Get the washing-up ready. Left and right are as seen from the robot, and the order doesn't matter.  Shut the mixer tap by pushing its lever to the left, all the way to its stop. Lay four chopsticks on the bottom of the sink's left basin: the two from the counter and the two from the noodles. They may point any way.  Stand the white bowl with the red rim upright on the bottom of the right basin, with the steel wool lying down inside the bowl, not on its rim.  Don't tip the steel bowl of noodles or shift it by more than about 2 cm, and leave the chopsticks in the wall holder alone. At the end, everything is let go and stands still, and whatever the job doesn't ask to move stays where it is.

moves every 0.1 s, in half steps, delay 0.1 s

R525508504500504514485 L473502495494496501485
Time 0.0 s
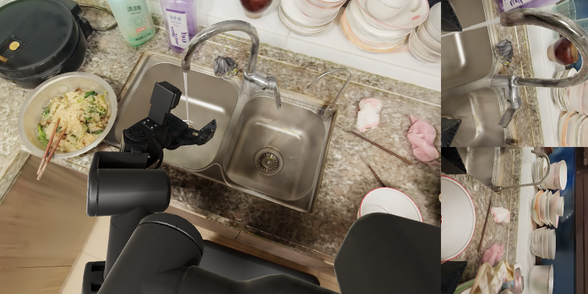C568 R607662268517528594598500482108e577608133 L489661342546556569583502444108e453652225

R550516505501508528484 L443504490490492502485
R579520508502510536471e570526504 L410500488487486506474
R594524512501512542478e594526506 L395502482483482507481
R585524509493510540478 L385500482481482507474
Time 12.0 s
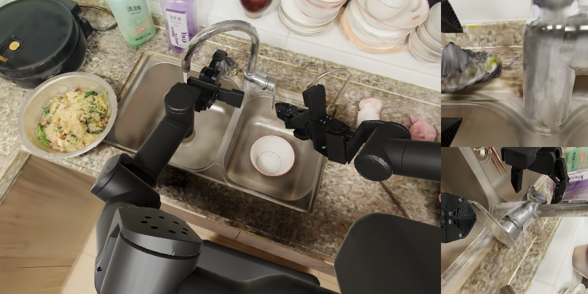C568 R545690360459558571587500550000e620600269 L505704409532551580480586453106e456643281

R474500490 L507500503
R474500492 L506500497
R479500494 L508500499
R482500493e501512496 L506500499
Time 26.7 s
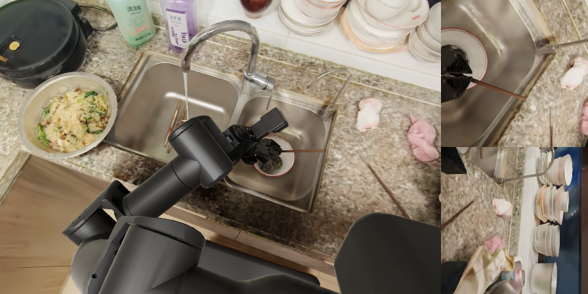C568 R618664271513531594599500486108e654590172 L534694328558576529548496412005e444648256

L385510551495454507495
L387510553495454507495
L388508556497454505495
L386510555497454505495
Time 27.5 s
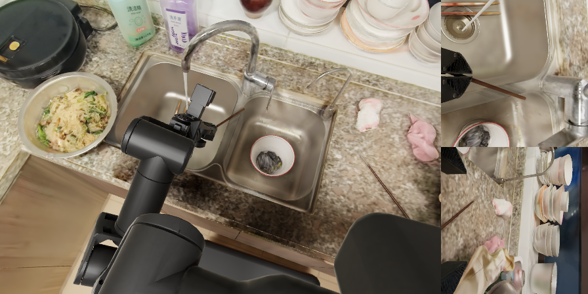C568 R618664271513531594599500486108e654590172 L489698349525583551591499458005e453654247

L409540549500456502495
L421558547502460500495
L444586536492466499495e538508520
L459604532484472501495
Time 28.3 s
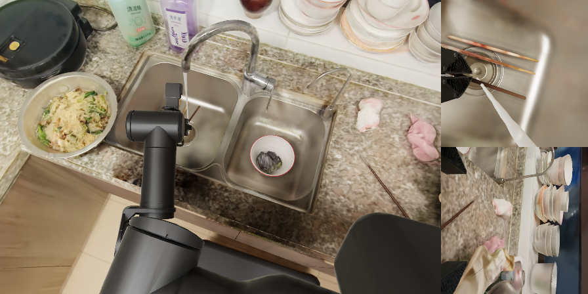C568 R618664271513531594599500486108e654590172 L467732362501592539600500497005e467655262

L501572516492500501495
L502560512e493488528
L501546504498500500519e489490518
L498536500498500500520
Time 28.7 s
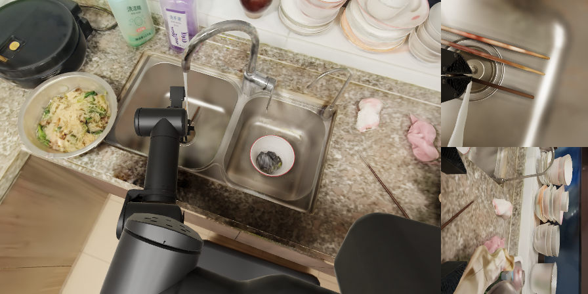C568 R618664271513531594599500486108e654590172 L467745364501593536600500497007e467653270

L502518502500500500516
L502504502500500500506
hold
hold
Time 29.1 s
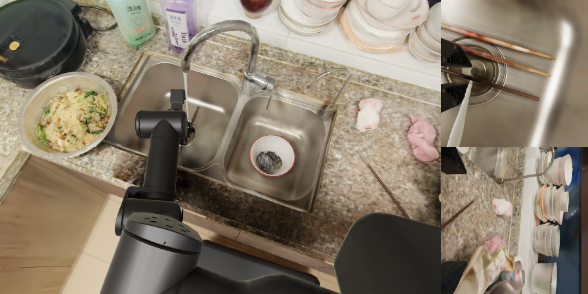C568 R618664271513531594599500486108e654590172 L467747365501593536600500497023e467652270

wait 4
L501480494
L501458486
L508436478504510499500
L515424469508518499500
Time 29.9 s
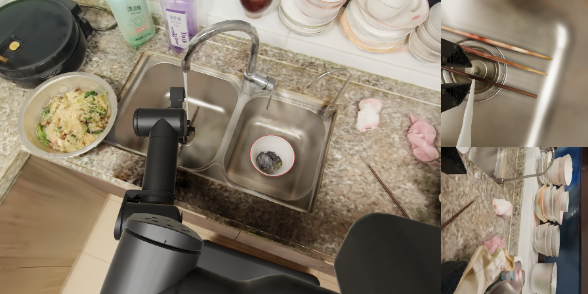C568 R618664271513531594599500486108e654590172 L469739362503593536600499494023e463653266

L522418462512532498500
L532416454513544496500e407486435
L537416447516552497500e391470436
L543418444518556497500
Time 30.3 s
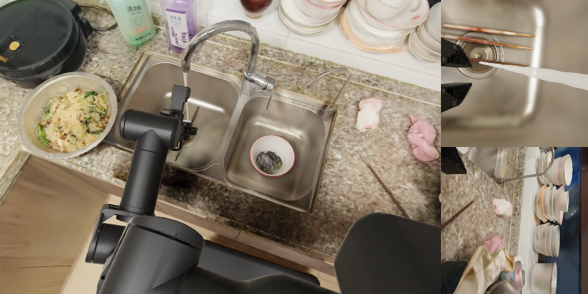C568 R618664271513531594599500486108e654590172 L476721355518588543594497466023e449651255

L557426443515556495500
L564432446512554498500
L578442449508554499508
L591450451506552497508
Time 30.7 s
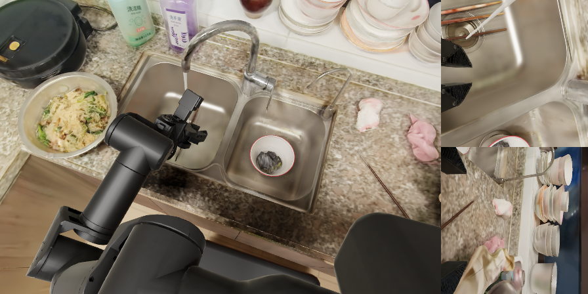C568 R618664271513531594599500486108e654590172 L490706345538583540573499432025e433642251

L603456453504552497511
L610460456502552500507
L615462461502548500506
L615464463502546498500
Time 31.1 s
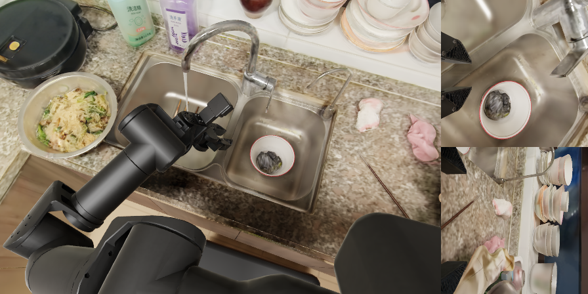C568 R618664271513531594599500486108e654590172 L512698336551582525545500411036e429635260

L617474461501544496500
L617480463501540496500
L619488459499538494500
L623490460501536492500
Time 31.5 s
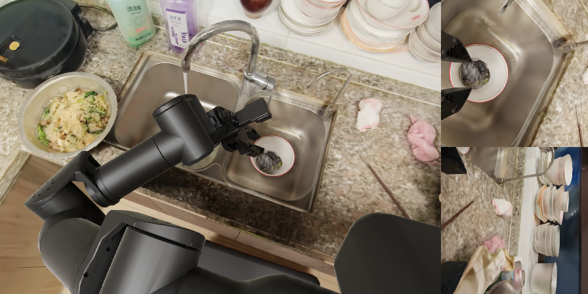C568 R618664271513531594599500486108e654590172 L536693327559580508516498401037e436635273

L621494460501534492500
L623494458499534492500
L621494460499536494500
L621494460499536494500
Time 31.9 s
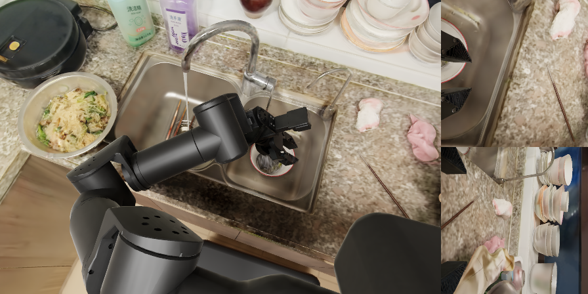C568 R618664271513531594599500486108e654590172 L561692319564577492491497400037e450638283

L619494461499534492500e594514536
L619496461499534492500e599512529
L619496459499534494500
L619496461501534494500
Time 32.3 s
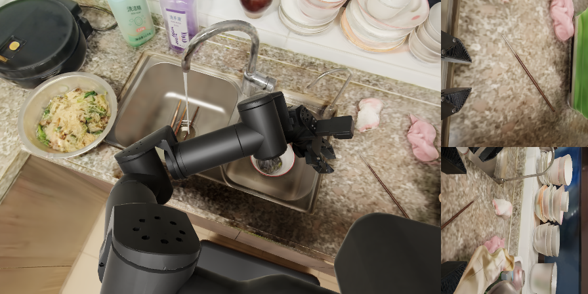C568 R618664271513531594599500486108e654590172 L586692310564573475466498406037e470640290

L617496463501532494500
L613500462499532494500
L600506468499526496500
L587514474500518498500
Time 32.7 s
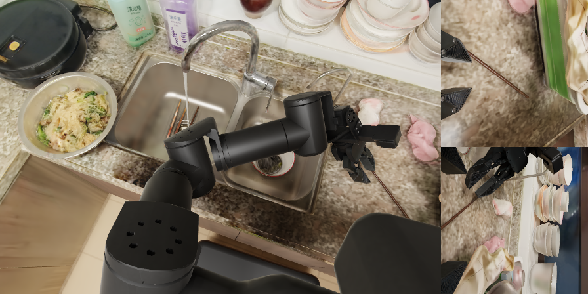C568 R618664271513531594599500486108e654590172 L609691302560570461446500416037e491637294

L564518481500510498500
L548520485
L522514496
L508504497e509490505
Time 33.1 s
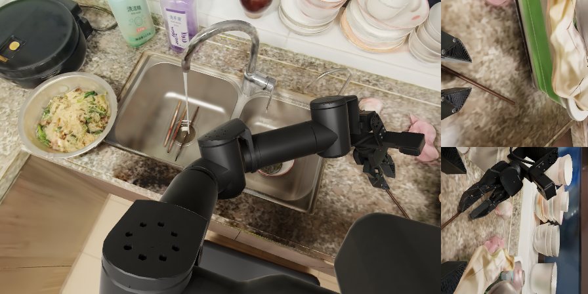C568 R618664271513531594599500486108e654590172 L619694299559569458442500418037e503635293

Le501492508
L496502503
L496502503
hold
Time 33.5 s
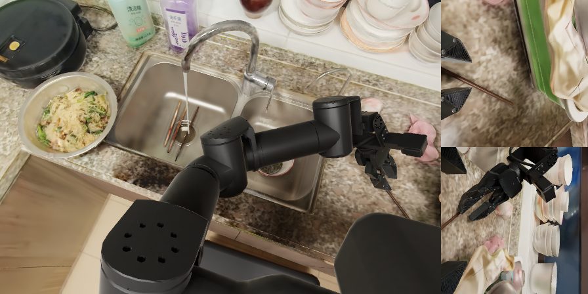C568 R618664271513531594599500486108e654590172 L619694299559569458442500418037e504634293

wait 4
L500510502
L501522504
L500524502
L502520498
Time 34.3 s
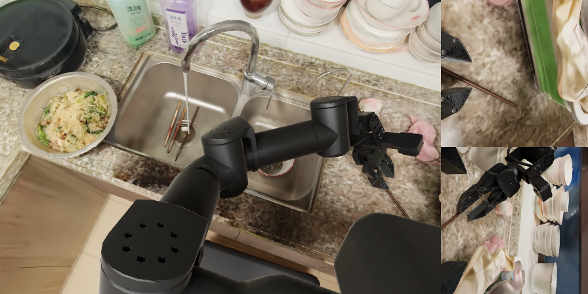C568 R618664271513531594599500486108e654590172 L619697300559569458442500418037e504634293

L502512498500502500463e507490507
L501508496500502500463e506486509
L501504504502502502474
L499502504500500502493
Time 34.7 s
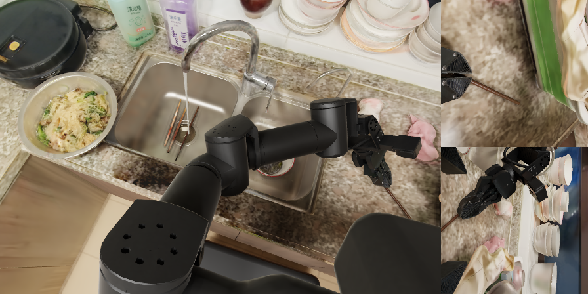C568 R618664271513531594599500486108e654590172 L620698300559569458441500419006e505633294

L494490503500500502495
L492478503500500502495
L478450516500500500495
L466430528
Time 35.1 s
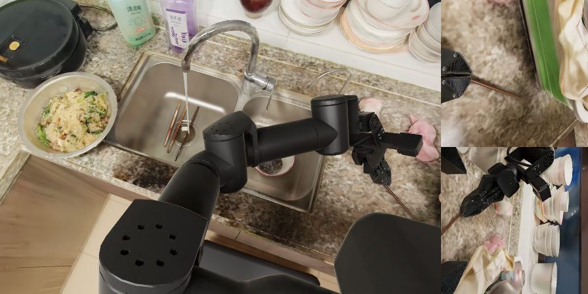C568 R618664271513531594599500486108e654590172 L617694300558569457441499419006e503631296

L478452526e466480528
L495482509e488486514
hold
hold
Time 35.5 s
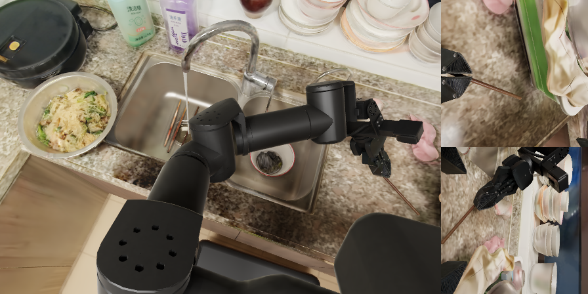C568 R618664271513531594599500486108e654590172 L614688303558569457441499419005e498629300

hold
hold
L473502509500490500495
L444504516500482500495
L413508524498474502495
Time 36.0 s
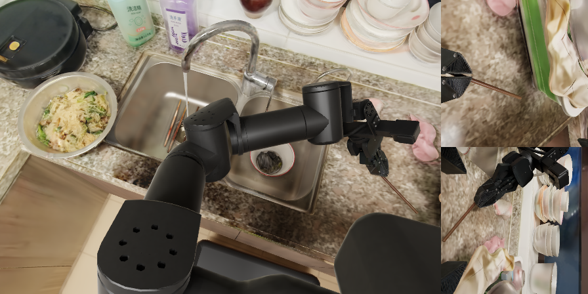C568 R618664271513531594599500486108e654590172 L609689306561569462447500415005e490631299

L401506524498470500495
L389508528498468500495
L383510529496466501495
L383508529496466501495
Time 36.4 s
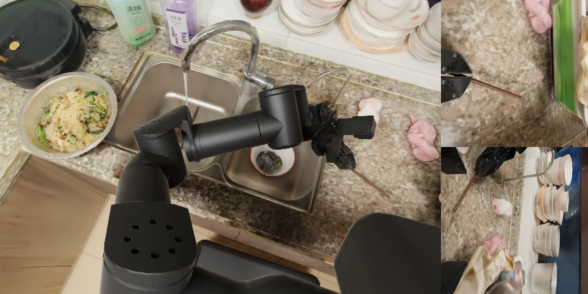C568 R618664271513531594599500486108e654590172 L587690312568569476469499405005e467634295

L381508529498466500495
L384510531498464500495e399508437
L384512531496462503495e408504431
L386514531492458501495
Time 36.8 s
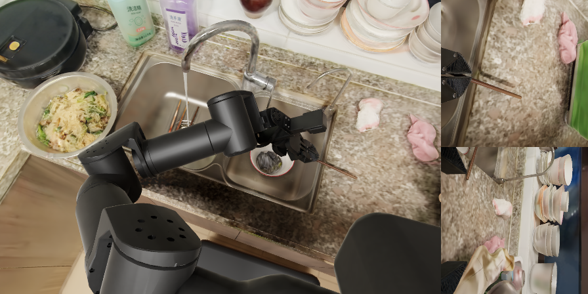C568 R618664271513531594599500486108e654590172 L563692319571570494495497400005e445634285

L386514534490456500495
L387518538488450500495
L391520540488446500495
L391520538488444500495e461508416
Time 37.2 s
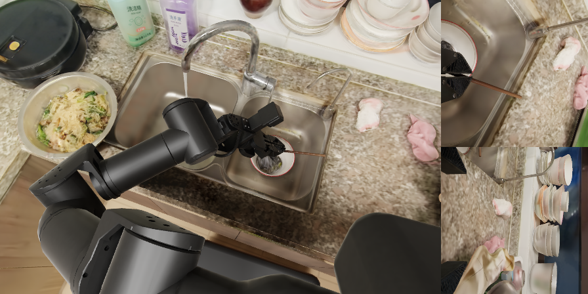C568 R618664271513531594599500486108e654590172 L541694328571569515530489405005e432633271

L391520538486444499495e474514413
L393520537485442497495
L390522542486442499495
L391522540486442499495
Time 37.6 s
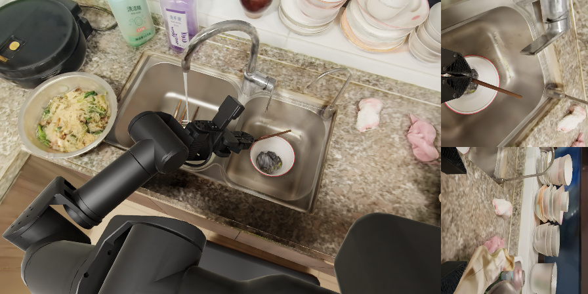C568 R618664271513531594599500486108e654590172 L519698336561571535565480427006e428636256

L390520542486442499495
L398524545486444500495
L403528550489444504495e555550464
L424540552490452510495e570556494
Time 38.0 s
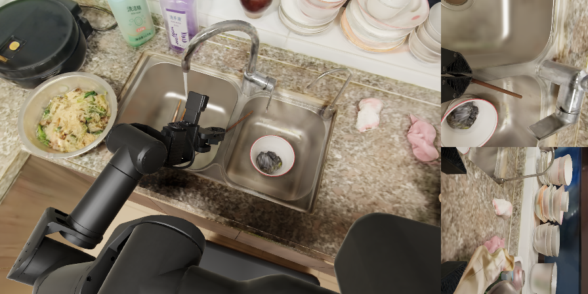C568 R618664271513531594599500486108e654590172 L498703346541576550589477461006e433642248

L441550555489458516495
L458570550484472523495
L470588538478482524495
L474596527478492522495
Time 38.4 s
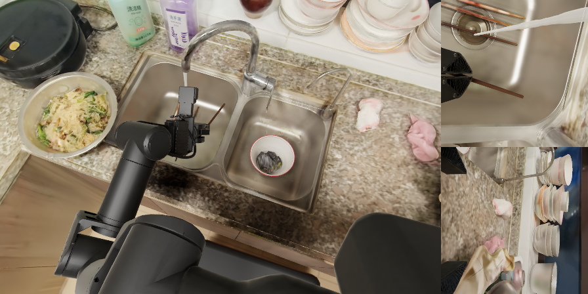C568 R618664271513531594599500486108e654590172 L486718355516587547598490485005e445649254

L479600518477498520495
L484594513482500515495
L493584516489500508495
L496572511495500505495
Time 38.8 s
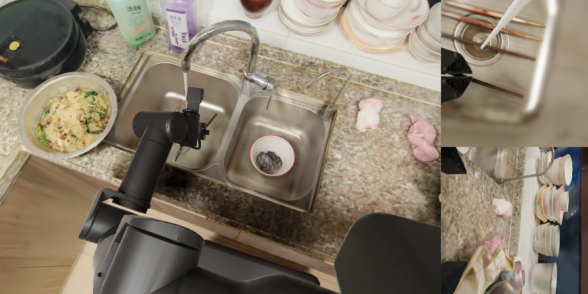C568 R618664271513531594599500486108e654590172 L482737359506593537599499487005e452649266

L499562508
L505546503498502500519
L504536497498500500520
L502518500500500500516
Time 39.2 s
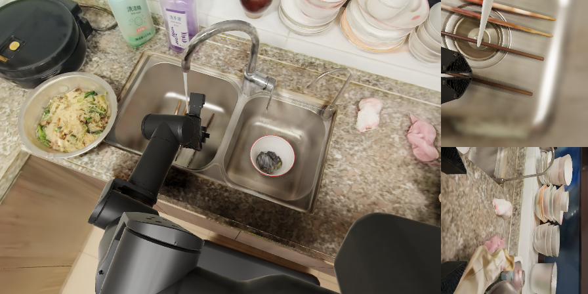C568 R618664271513531594599500486108e654590172 L482747360504593536599501487018e455649270

L503508495498500498506
hold
hold
hold
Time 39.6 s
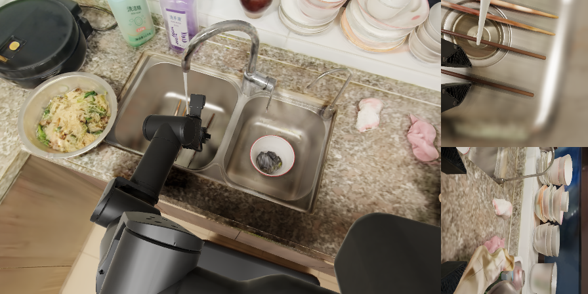C568 R618664271513531594599500486108e654590172 L482748360505593535599500486023e455649270

hold
L501482494
L500464488
L491442485504500499509
L484430480506500501509
L476418478510500500522
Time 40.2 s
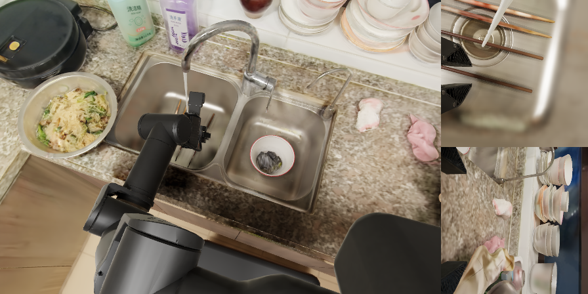C568 R618664271513531594599500486108e654590172 L481737357505593537599500487030e451649265

L471412477514500498518
L461406476518500499528
L459404473520500498520
L457408473520500498529
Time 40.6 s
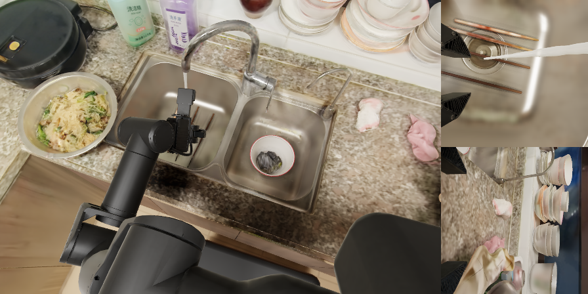C568 R618664271513531594599500486108e654590172 L476717352508587548599499486059e442648252

L457412473518500501521
L466426478514500500513
L471438483512500500505
L482468489508500501500
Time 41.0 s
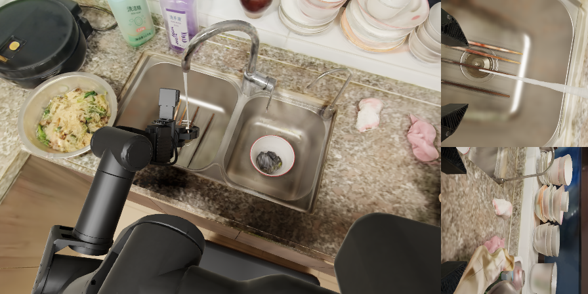C568 R618664271513531594599500486108e654590172 L469701348508582557599499486079e436645241

L493490495
hold
hold
hold
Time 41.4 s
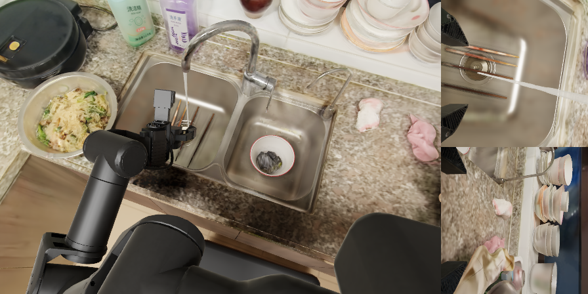C568 R618664271513531594599500486108e654590172 L468700348508581558599500486079e434644239

hold
hold
hold
hold
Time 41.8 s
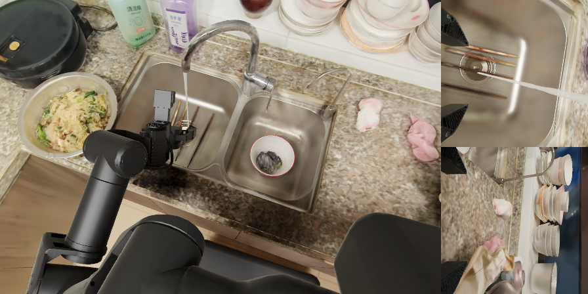C568 R618664271513531594599500486108e654590172 L468700348508581558599500486079e434644239

hold
hold
hold
hold
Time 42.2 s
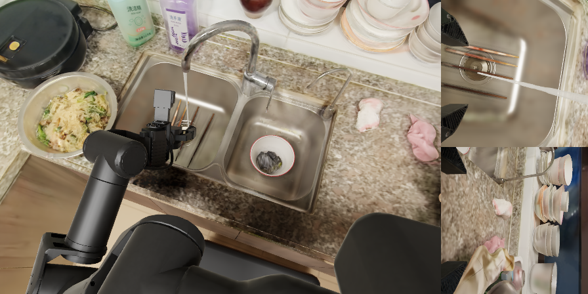C568 R618664271513531594599500486108e654590172 L468700348508581559599500486080e434644239

hold
hold
hold
